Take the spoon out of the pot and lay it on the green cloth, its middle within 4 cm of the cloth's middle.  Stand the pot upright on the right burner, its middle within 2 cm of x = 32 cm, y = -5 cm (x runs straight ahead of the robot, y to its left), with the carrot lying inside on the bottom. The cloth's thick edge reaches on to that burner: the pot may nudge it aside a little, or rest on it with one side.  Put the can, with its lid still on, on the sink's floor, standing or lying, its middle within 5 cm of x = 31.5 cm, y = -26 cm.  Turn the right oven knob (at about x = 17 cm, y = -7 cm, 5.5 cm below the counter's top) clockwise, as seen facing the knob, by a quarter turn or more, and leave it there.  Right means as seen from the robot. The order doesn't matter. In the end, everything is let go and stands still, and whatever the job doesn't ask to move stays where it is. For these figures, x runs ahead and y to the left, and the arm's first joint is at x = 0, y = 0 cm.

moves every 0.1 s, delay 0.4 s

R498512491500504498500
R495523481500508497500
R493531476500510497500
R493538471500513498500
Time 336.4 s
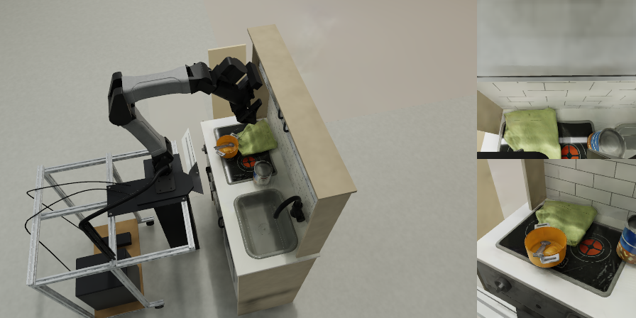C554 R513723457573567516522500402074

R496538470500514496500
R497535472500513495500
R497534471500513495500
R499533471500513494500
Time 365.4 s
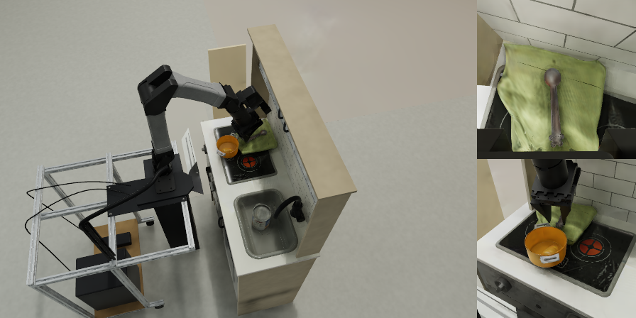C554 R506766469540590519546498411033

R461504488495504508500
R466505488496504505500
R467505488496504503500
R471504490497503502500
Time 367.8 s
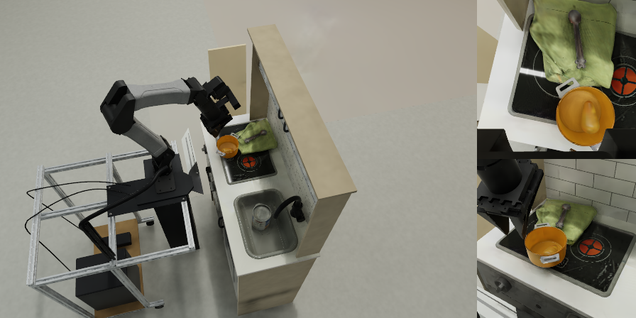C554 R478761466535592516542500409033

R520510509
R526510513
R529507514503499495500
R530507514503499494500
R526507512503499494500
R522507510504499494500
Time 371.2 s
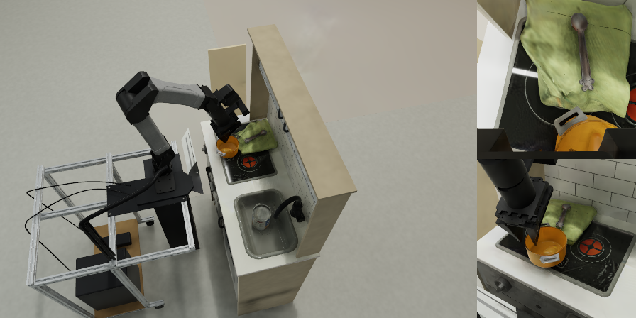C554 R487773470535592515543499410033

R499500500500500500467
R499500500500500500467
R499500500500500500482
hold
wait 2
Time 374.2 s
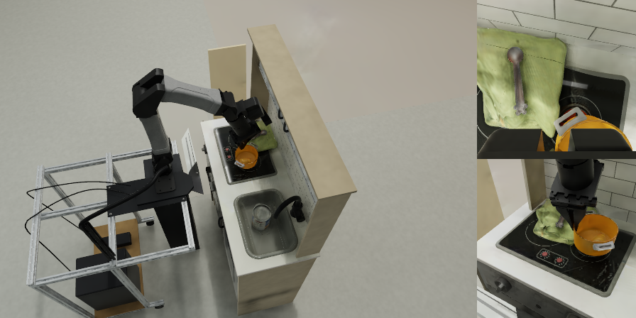C554 R505766452534593515541500409002

R505501499
R505501499
R505501499
R504501499
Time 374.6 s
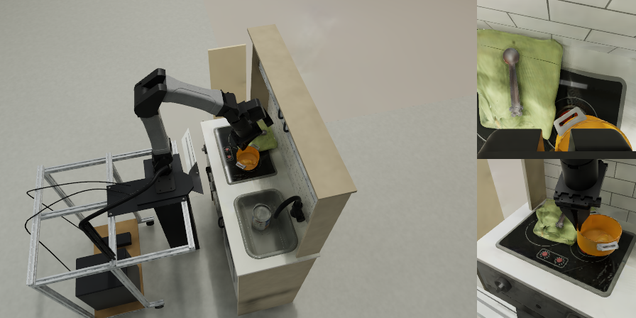C554 R506766452534593515541500409002

R503500500
R503499500
R502499500
hold
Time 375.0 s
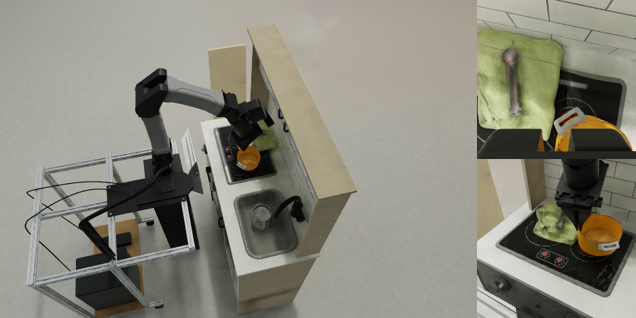C554 R506766451534593516542500409002

hold
hold
hold
R501506501
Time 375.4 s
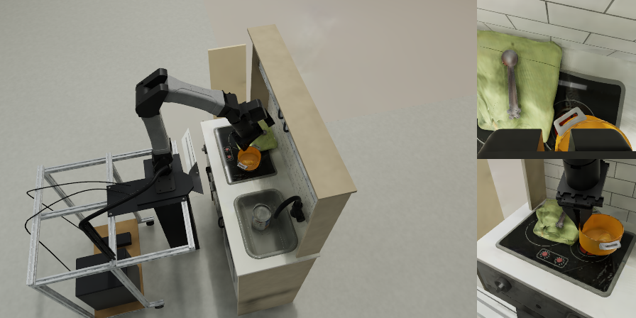C554 R507766451534593516543500410002

R502510501
R503514502
R501515502
R498513501
R495514501
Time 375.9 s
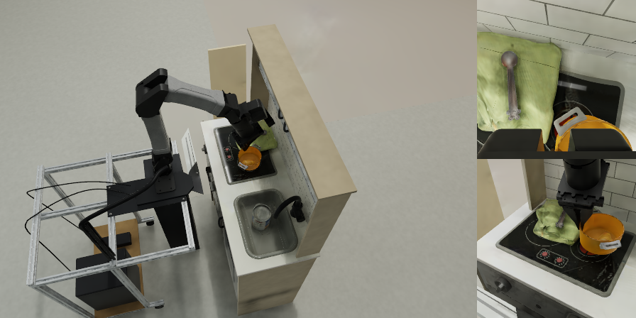C554 R508766451535592516543499410002

R493516501
R491519500500500503498
R490519500500500504498
R490516500500500504498
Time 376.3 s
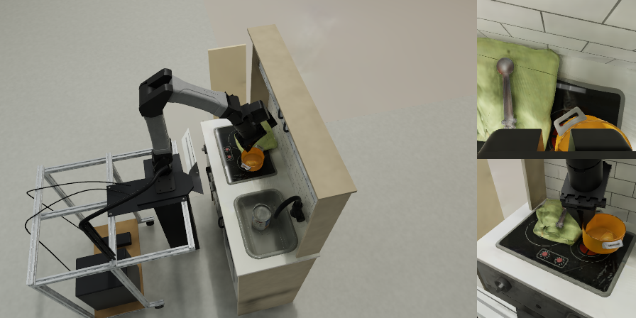C554 R511768452537591516543499410002

R491512500
R491510500
R490510500
R490510499500500503498
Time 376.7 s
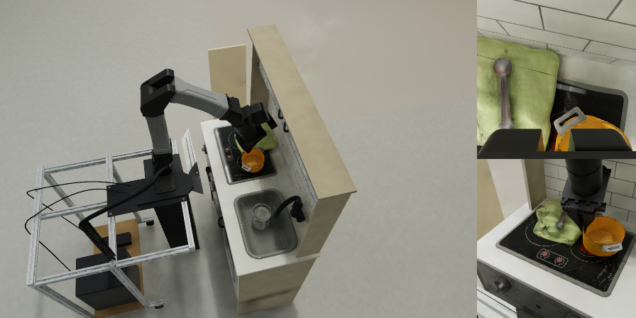C554 R511771452537592516543499410002

R490509500500500503498
R494505500
R498501500
R498501500
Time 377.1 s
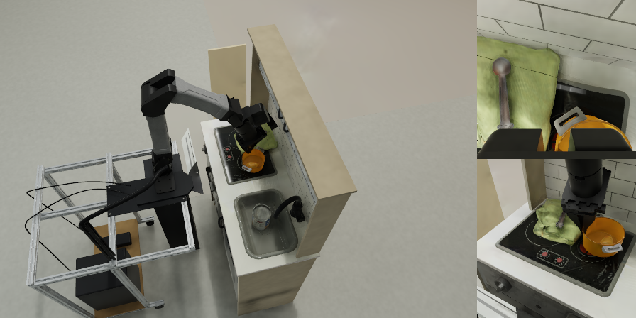C554 R510772452536592516543499410002

R498501500
R498501500
R498501500
hold
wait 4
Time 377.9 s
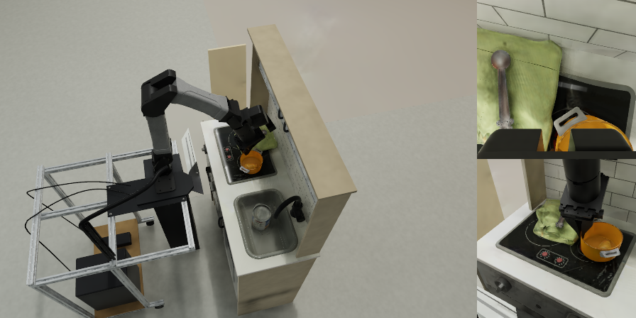C554 R509773452535592516543500410002

R498500500500500501514
R498500500500500501514
R498500500500500501513
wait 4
R495487497
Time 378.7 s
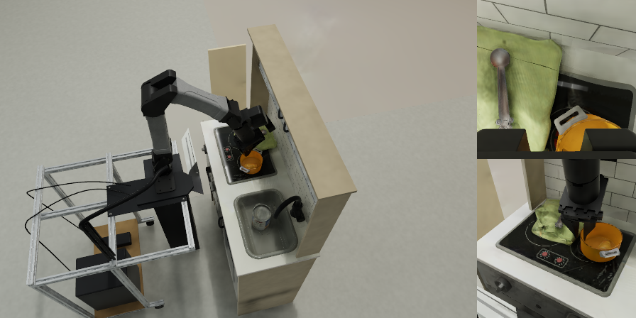C554 R508774452535592517543500410015

R489477495
R482470490497493499500
R480465485495487498500
R480472483493480498500
R480481483492476499500
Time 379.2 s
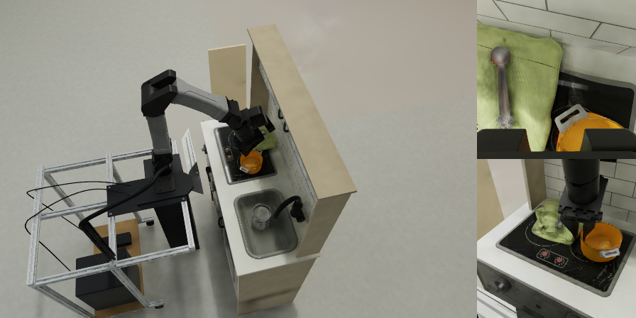C554 R506773451532593516543501410015

R481488484491473500500
R481491484490472500500
R480493483490472500500
R478496482490472501500
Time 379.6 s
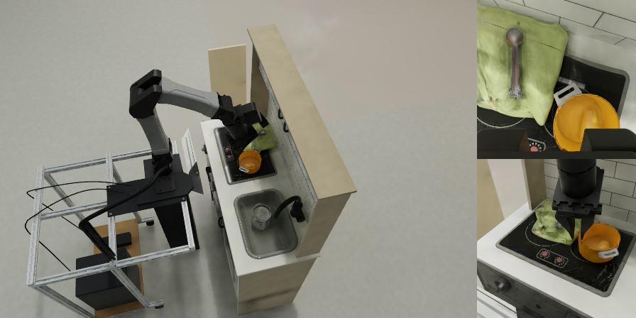C554 R500766447530594516555497416015

R477497481490472501500
R477498482490471501500
R478499482490471501500
R478501481490471500500
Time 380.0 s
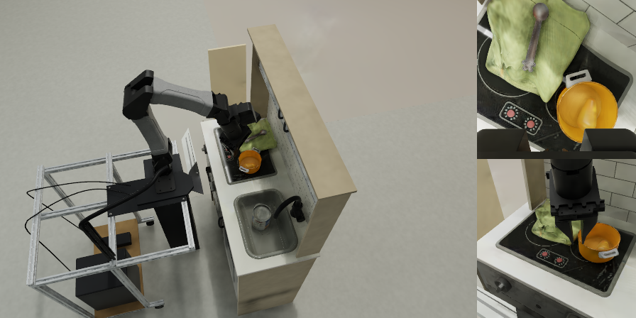C554 R495764443526595515574491434015

R479503480489471500500
R479504479489471500500
R480506478488471500500
R480508477488471500500
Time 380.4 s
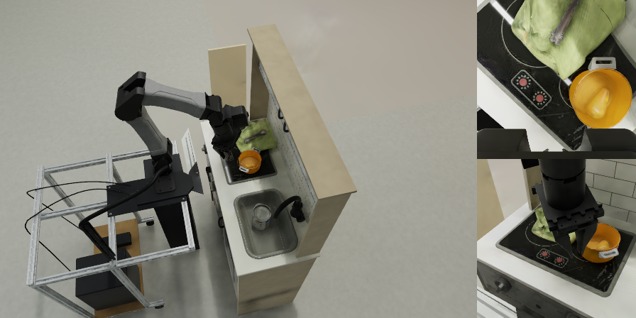C554 R488764439520597514589488456015

R480510476487471500500
R481512475487471500500
R483514476487473499500
R486514479489476499500
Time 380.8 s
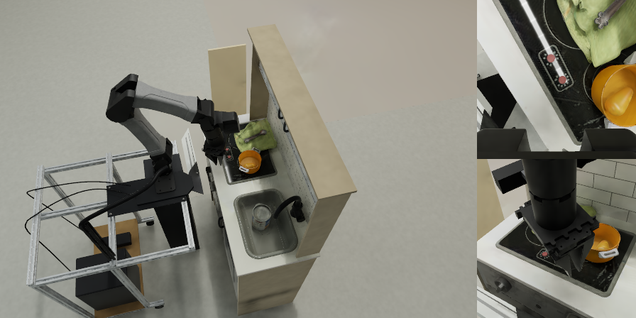C554 R481767434516598513598487482015

R490512482490479499500
R497507485491484498500
R502506488493489497500
R505506490494493496500
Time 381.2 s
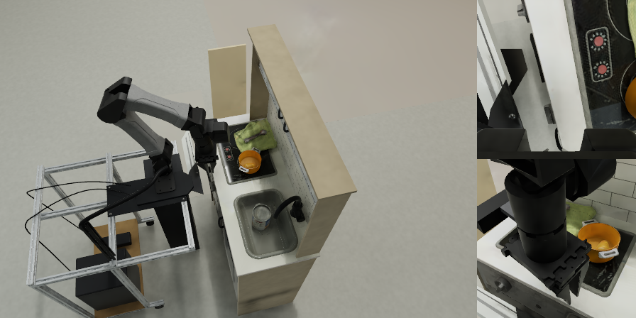C554 R473772429511599509599488507015

R506506491494496495500
R508506492495497494500
R509505492495498494500
R510505491495498494500
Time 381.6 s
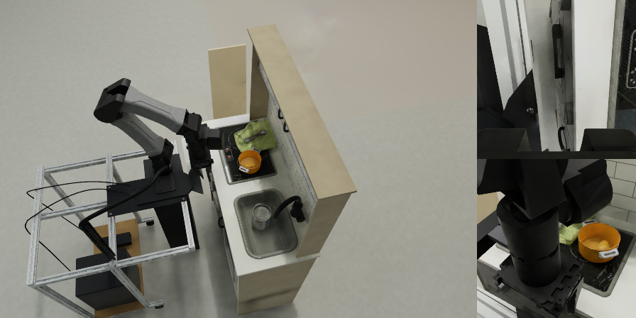C554 R470776427508599507598491519015

R510504491495498494500
R510502491495499494500
R510499492495499494500
R511498492495499494500
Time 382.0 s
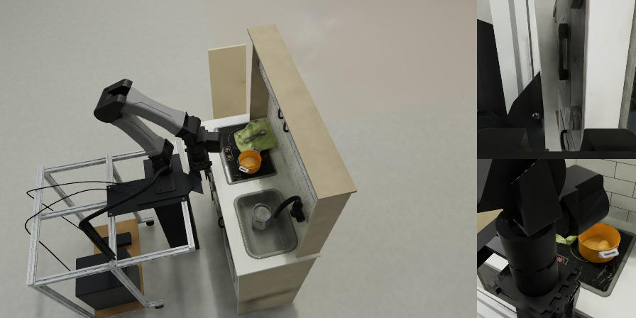C554 R469779427507599507597492521015

R510497492495499495500
R509497492495499495500
R508497493496499496500
R505498496497500497500
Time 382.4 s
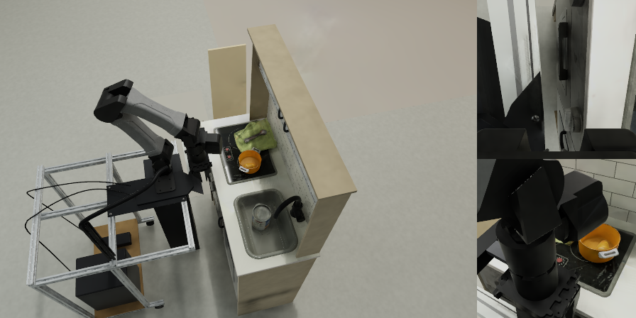C554 R469780427508599507597491521015

R503499498
hold
hold
hold
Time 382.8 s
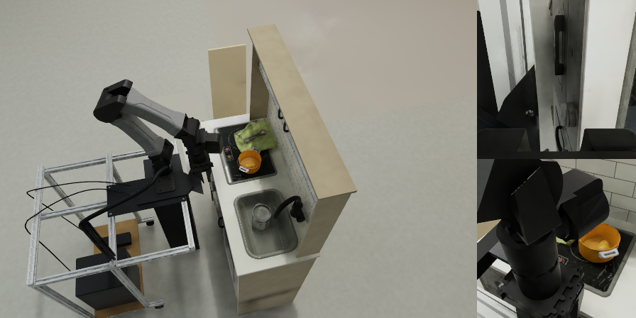C554 R471780425512599503597488523015

hold
hold
hold
hold
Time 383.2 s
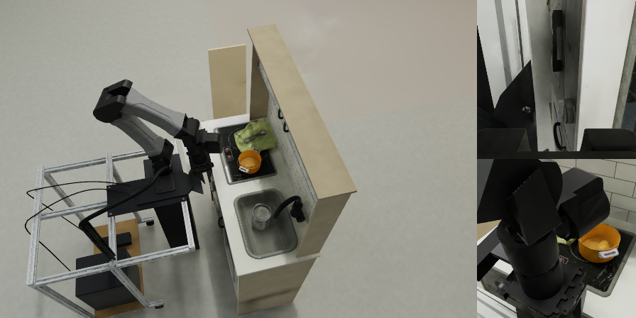C554 R472779425513599502597487523015

R501505500501500501485
R503509501501500501485
R504514501
R504516502
R505515501
R506513501
R507512501
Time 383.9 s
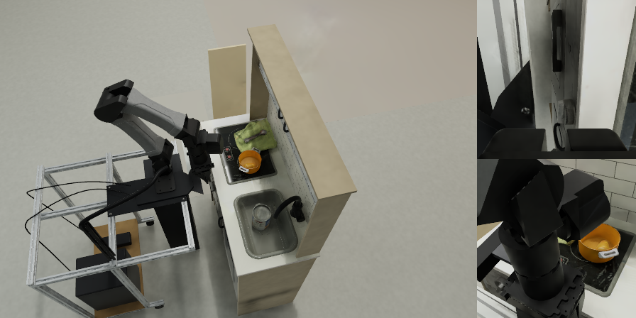C554 R472781425511599502597488523000

R506511501
R505511502
R505511502
R505511502
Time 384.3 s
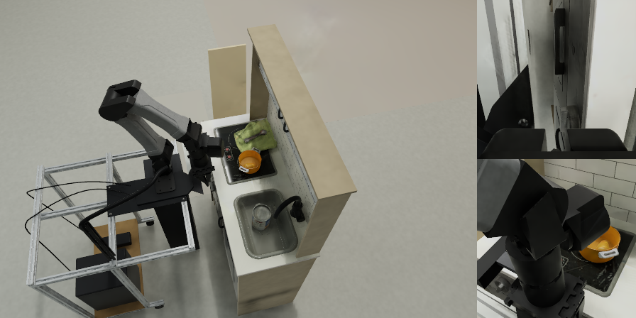C554 R472786425511599502597489523000

R505510502
R506509503
R507508503
R509508504
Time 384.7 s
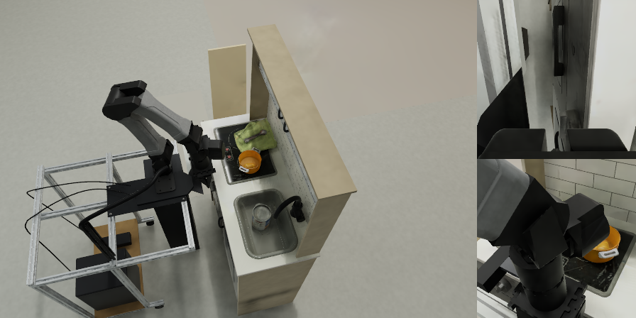C554 R472789425511599502597489522000

R511507504
R510506504
R510504503
R509503502
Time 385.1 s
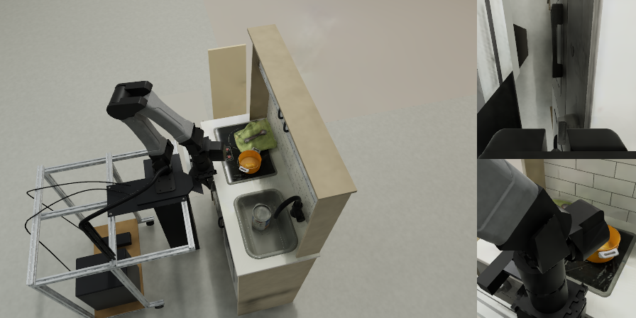C554 R474791425511599502597489522000

R509503502
R510504502
R510505502500499497500
R509505502500499497500
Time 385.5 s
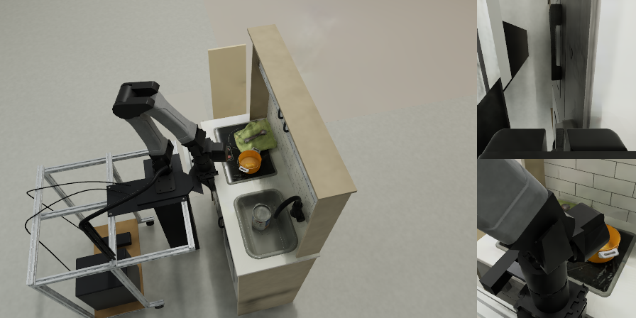C554 R474793425510599503597490522000

R509505503501499496500
R509505503501499497500
R508506503501499497500
R508505503501499497500
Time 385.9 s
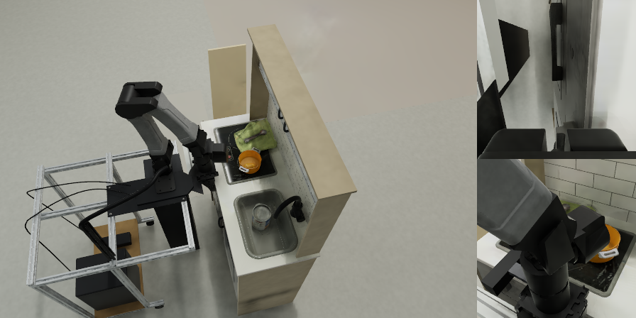C554 R474795425509600502597491521000

R508504503501498497500
R508504503501498497500
R508504503501498497500
R508504503501498497500
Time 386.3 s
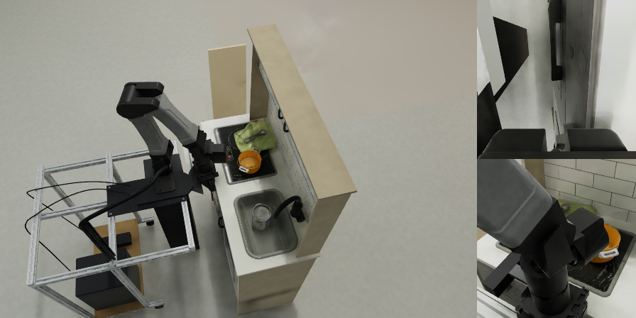C554 R474795425510600501597490521000

R508504503502498498500
R508504503502499497500
R508504503501498497500
R508504503501498497500
R508504503501499498500
R508504503501499497500
R508504503501498497500
R508504503502498497500
R503497503502498497500
R498490502502498497500
R497486503501498498500
R495483505
R493487510502498502500
R491489515502498503500
R491492520502499503500
R491495521502500502500
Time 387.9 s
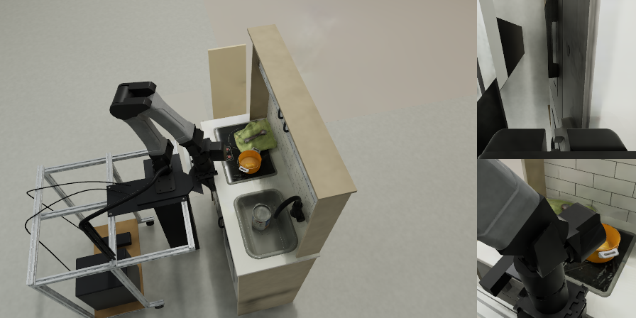C554 R475792425515599501597485521000

R491499519502502503500
R491502515501503503500
R490504509500503504500
R492506506499503504500
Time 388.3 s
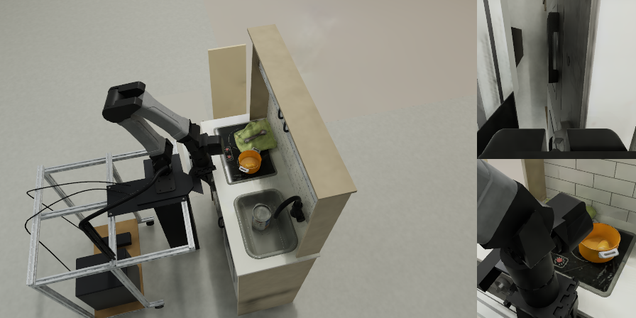C554 R474789430516599502596484525000

R493508504499503503500
R494508503499502503500
R499508501
R503508500
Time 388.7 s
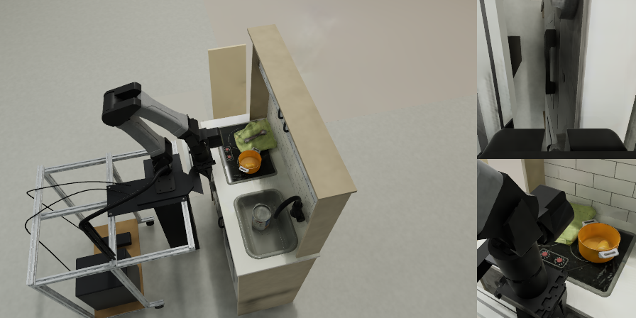C554 R473789435516599504596484524000

R505507499
R505507499
R505504499
R503503499
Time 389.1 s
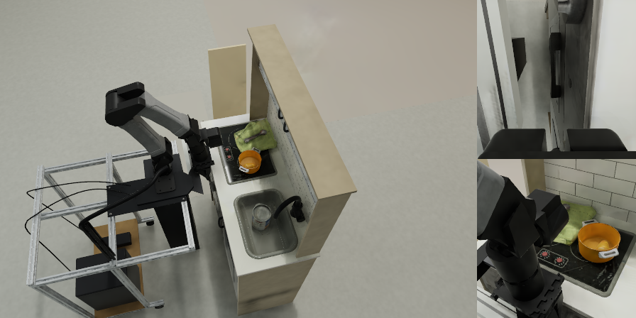C554 R471792435513599503597487522000

R503501499
R503501499
R502501499
R502501499
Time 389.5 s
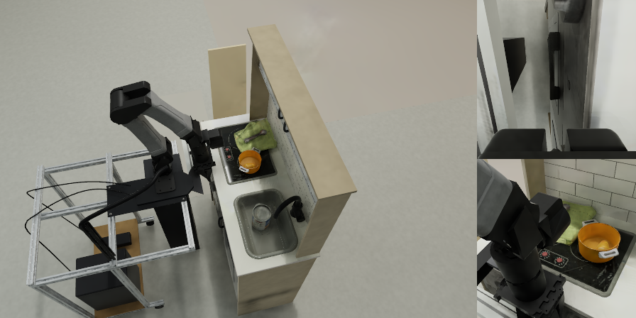C554 R472793435513599503597487522000

R502501499
R502501500
R502500500
R502500500
R502500500
R502500500
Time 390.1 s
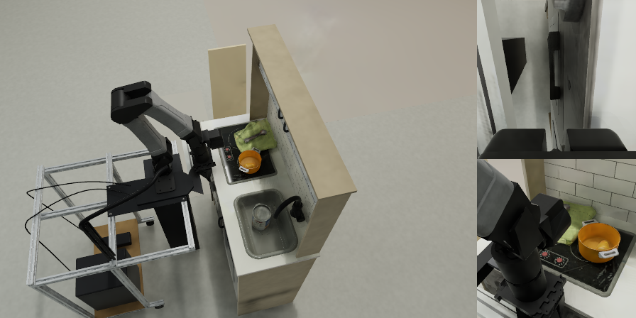C554 R472794435512599503597487522000

R502499500
R503500499
R504500497
R505499496
R505498495501499498500
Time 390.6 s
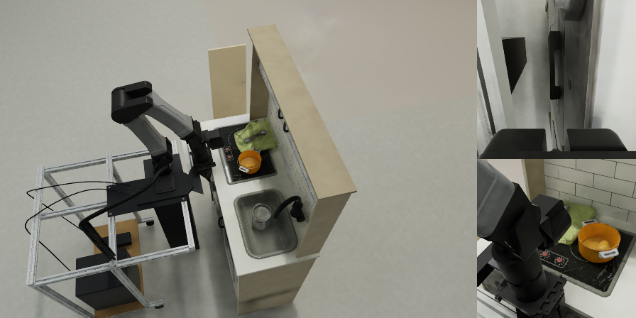C554 R472794435512599502597488522000

R505496494500500497500
R505494493499500496500
R506492491498500494500
R506490490498500493500
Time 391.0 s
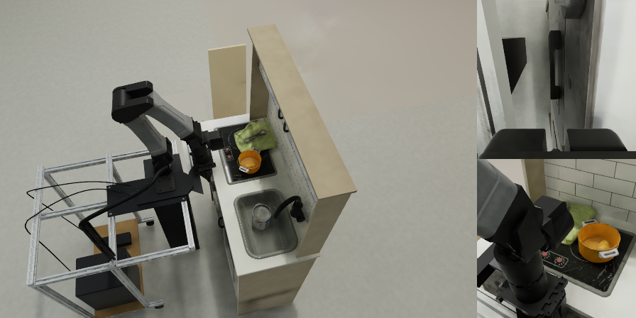C554 R472794435512599504597488522000

R507489489498501493500
R507489489497501493500
R507491488496501494500
R507492488496500494500
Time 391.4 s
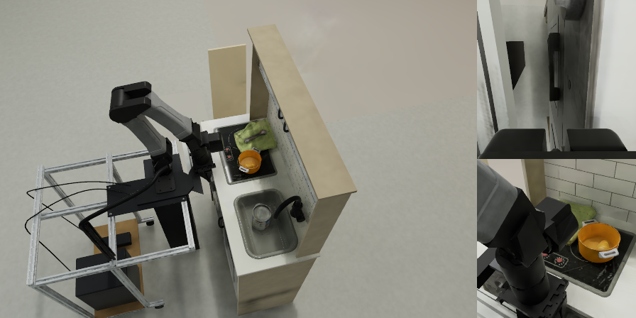C554 R472794435514599508596485522000

R507493488496500495500
R506495488496500496500
R505496490497500497500
R504497490497500498500
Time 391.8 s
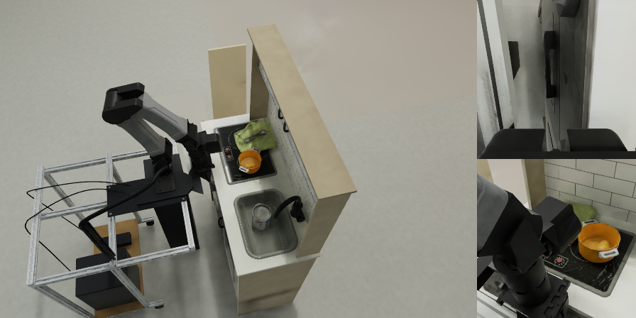C554 R473792433518598508596480522000

R504498490498500498500
R504499491
R504499494
R503499497
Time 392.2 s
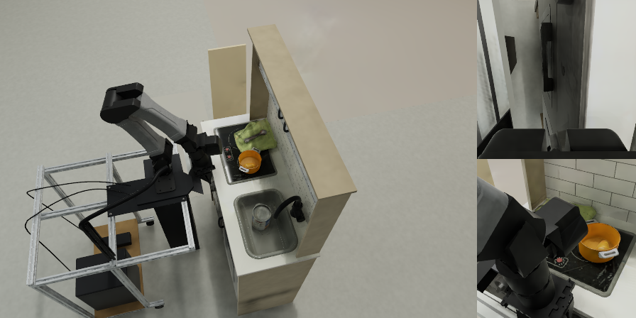C554 R474791431520598507595479522000

R502499499
R502499499
R502499499
R502499499
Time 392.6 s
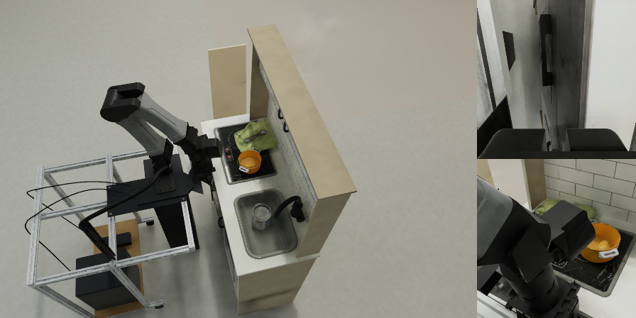C554 R474791428521598506595478522000

R502499499
R501499499
hold
hold
hold
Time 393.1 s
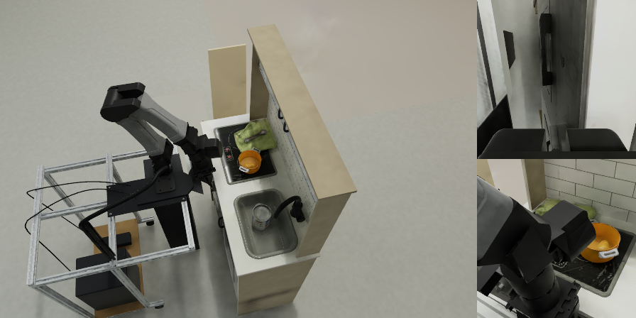C554 R475791428521598506595478522000

hold
R498497500499500502500
R496495499499500504500
R493491498498500506500
R490486498498500509500
R488479499498500509500
R485474501499500509500
R482467502500500509500
R479462502501500510500
R478474503501500510500
R477487504501500511500
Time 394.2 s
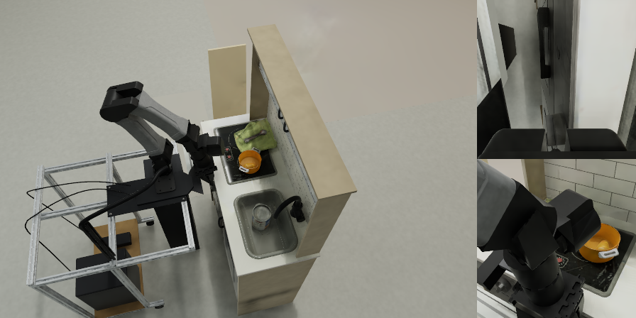C554 R477786427521598502595479522000

R475500504502500512500
R477502504502500511500
R482501504502500509500
R485500504502499507500
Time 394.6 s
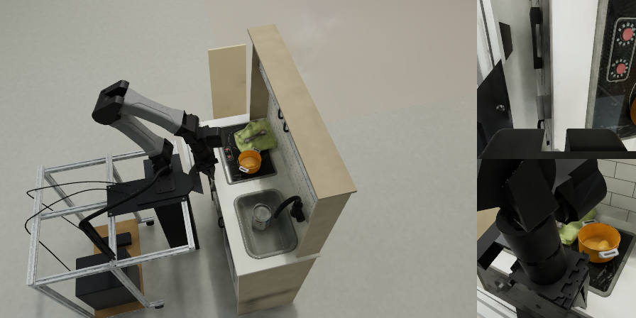C554 R477776426522598501595479523000

R488500503502500506500
R491500503501500505500
R494500503501500503500
R496501502
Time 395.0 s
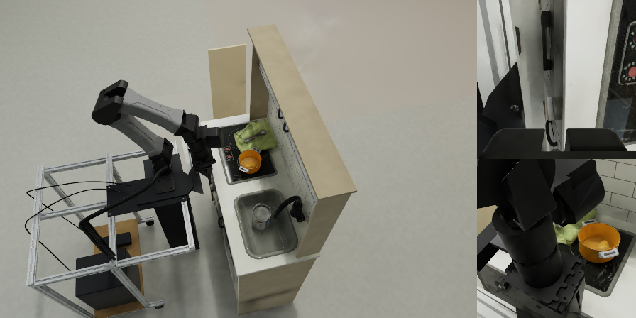C554 R474776426516599502596484522000

R498501502
hold
hold
hold
